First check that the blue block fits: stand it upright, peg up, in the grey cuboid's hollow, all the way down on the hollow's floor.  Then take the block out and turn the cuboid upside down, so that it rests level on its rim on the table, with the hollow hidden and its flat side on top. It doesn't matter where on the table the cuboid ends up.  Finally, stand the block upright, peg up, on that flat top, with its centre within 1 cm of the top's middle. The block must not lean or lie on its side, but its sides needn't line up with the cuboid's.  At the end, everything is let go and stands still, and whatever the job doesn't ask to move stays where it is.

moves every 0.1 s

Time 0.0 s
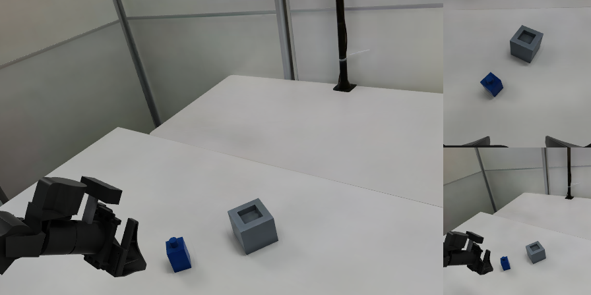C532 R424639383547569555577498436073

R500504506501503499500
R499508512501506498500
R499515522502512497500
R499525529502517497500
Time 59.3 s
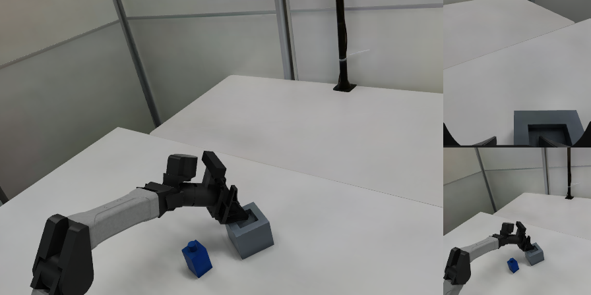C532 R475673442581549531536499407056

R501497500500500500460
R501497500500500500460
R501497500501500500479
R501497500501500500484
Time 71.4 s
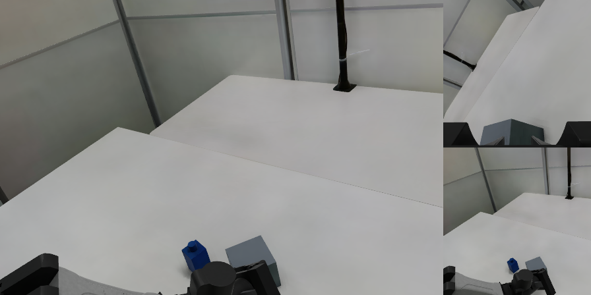C532 R485671389568532566525574438035

R499505499
R499504499
R499503500
R499502500
R499502500
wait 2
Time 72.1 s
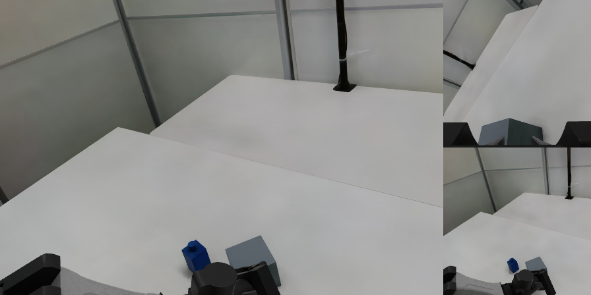C532 R485671389568533566525574438035

R499495500497499500540
R499489500494498499540
R499478500488496498527
R500464500484494496506
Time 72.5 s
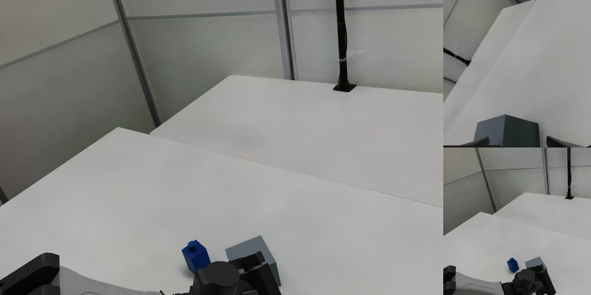C532 R485673389566538565524571434076

R499448501480492493500
R495439501478490491500
R480448504476490491500
R464465508475490493500
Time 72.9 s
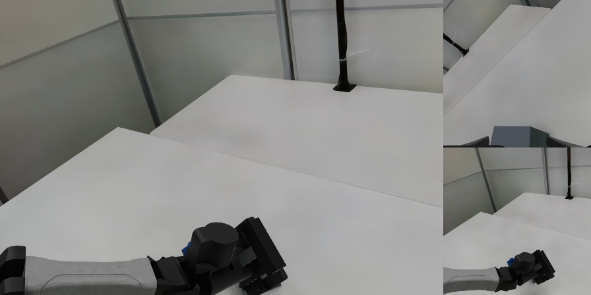C532 R484659392564543564536556425075

R465484503479493498500
R463496503481494499500
R465497501482496498500
R462493503483496496500
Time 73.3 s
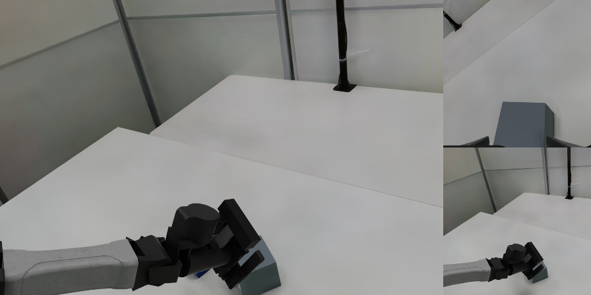C532 R473661397559555560542542420075

R456491507484495495500
R454493508484495495500
R456496505483496495500
R458499503483497495500
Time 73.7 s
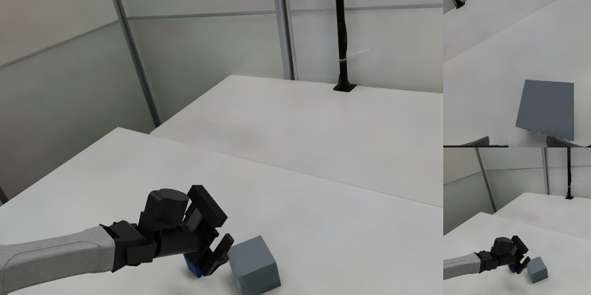C532 R459662404557560556550529418075

R458499502483497495500
R459498501483497496500
R463496499484497496500
R469494497486498496500
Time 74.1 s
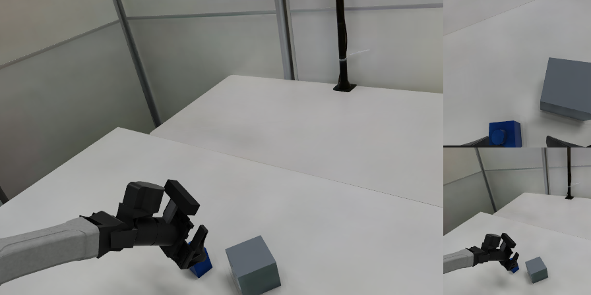C532 R447665409555566551555517418075

R476490495488499495500
R482487494490499495500
R488485494493500496500
R491483495495500496500
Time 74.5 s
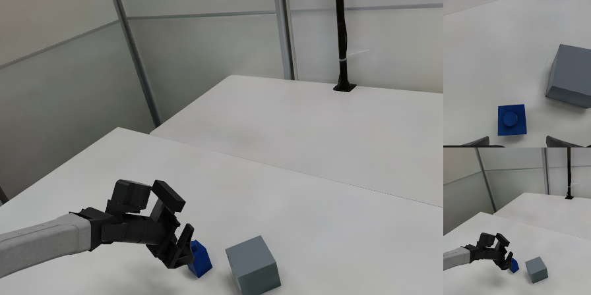C532 R439668410555571544557507418075

R493482496496500496500
R493481498497499496500
R493481500497499497500
R493480500498499497500
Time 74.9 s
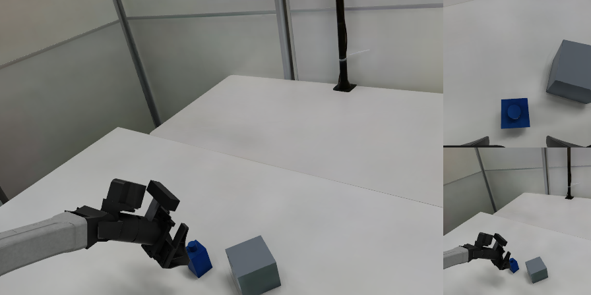C532 R437668410555572542558503418075

R494480501498499497500
R495482499498499497500
R498483498
R500483497
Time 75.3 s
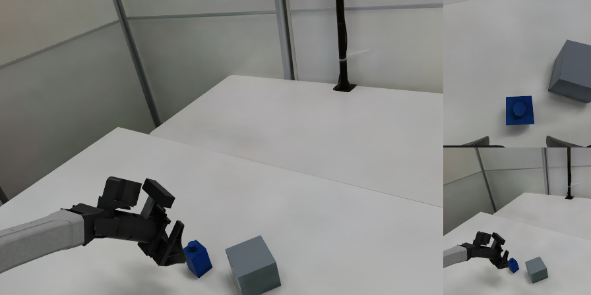C532 R435668411556572541559501419075

R501483497
R501483498
R501483498
R501484499
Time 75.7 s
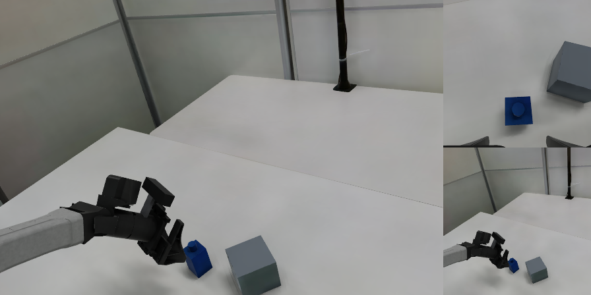C532 R435666410556572540558500419075

R500487499
R500490498
R500493499
R500496500
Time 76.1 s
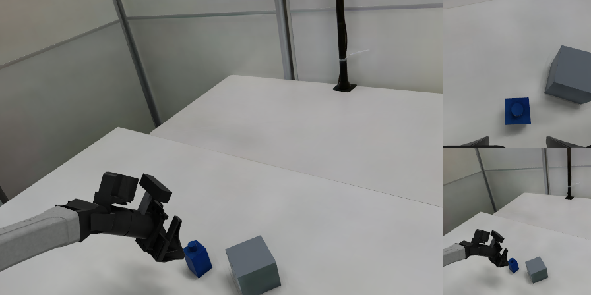C532 R435664410557571541559499419075

hold
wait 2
R505509505
R511519509500499500500
R517530514500498500500
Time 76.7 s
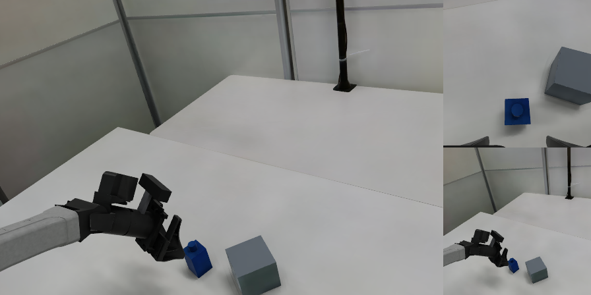C532 R436664410557571541559499419075

R524542519501497500500
R521541518
R521538517501497501500
R521534517503497501500
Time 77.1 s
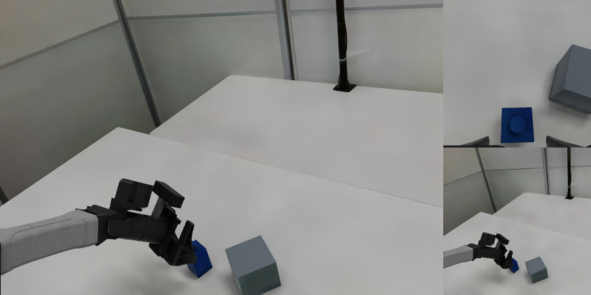C532 R440672413557572540560496420075

R516527516504497501500
R512521513503498501500
R508514510503498501500
R507511509503499501500
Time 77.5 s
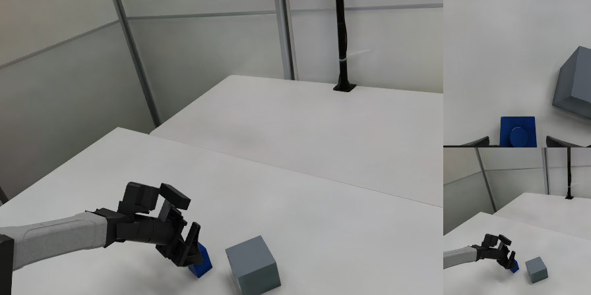C532 R442676415557571541561496421075

R506512508503499502500
R505513507503499502500
R504513505502499502500
R503510502
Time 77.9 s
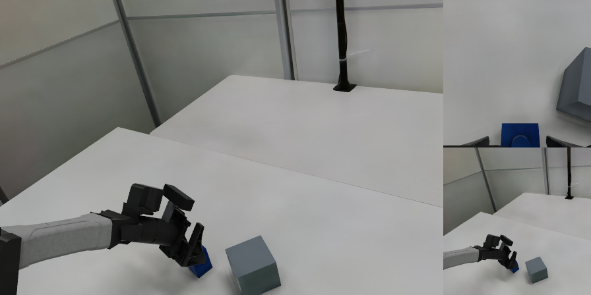C532 R444678417556571543562498421075

R501505501501500501460
R499502500500500501460
R499502499500500500470
R498502498499500501489
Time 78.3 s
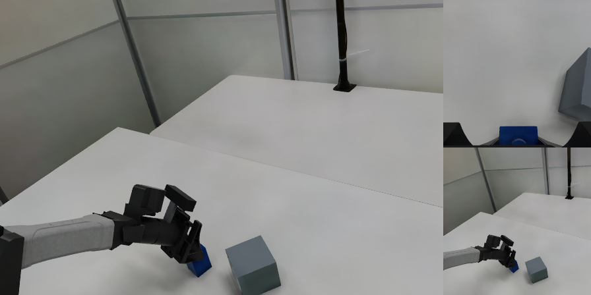C532 R444679418556571544562499422042

R499502498499500501490
R499502498499500500490
R499491497
R500480497
R501460496
R502441496
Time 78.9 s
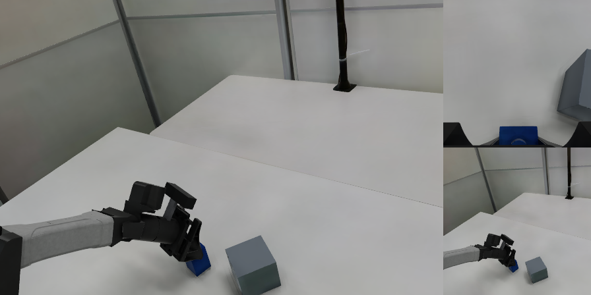C532 R444676418555572543562499422042

R507423493
R509414487
R516429477
R522447470
